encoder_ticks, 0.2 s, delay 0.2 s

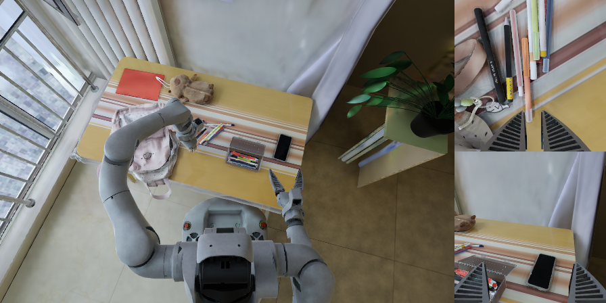R joints -128 3 9 -162 5 -16 6, 335 -265 198, 93 -1 -38, 0 -100 1, 119. L joints -44 31 115 -78 -99 68 1, 507 174 37, -1 0 -100, -71 -71 0, 23. Camera 52 2 1277, 33 -1 -94, -1 -100 1
589,2087,2149,200,2109,1863,2113,119,1552,2396,3360,1155,918,2824,2059,23

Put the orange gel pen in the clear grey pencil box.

589,2087,2149,200,2109,1863,2113,119,1530,2391,3398,1156,904,2790,2050,24
